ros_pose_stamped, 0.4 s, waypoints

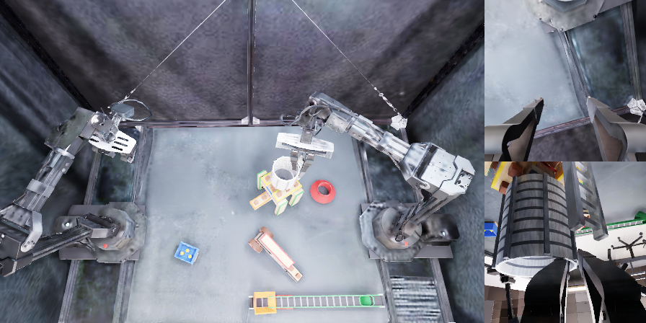R 121 -128 254, -53 11 -84, -25 -97 3, 5. L 187 400 235, 0 0 -100, 34 94 0, 55. Camera -188 18 1056, 40 2 -92, 0 -100 -2
right_pose: {position: {x: 0.1214, y: -0.1284, z: 0.2539}, orientation: {x: -0.952, y: 0.125, z: 0.280, w: 0.019}}
right_gripper: {position: 0.0049}
left_pose: {position: {x: 0.1868, y: 0.3999, z: 0.2353}, orientation: {x: -0.173, y: -0.985, z: 0.000, w: 0.002}}
left_gripper: {position: 0.0548}

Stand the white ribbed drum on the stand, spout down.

right_pose: {position: {x: 0.1251, y: -0.1282, z: 0.2400}, orientation: {x: -0.951, y: 0.127, z: 0.283, w: 0.015}}
right_gripper: {position: 0.0000}
left_pose: {position: {x: 0.1868, y: 0.3996, z: 0.2353}, orientation: {x: -0.173, y: -0.985, z: 0.000, w: 0.001}}
left_gripper: {position: 0.0554}
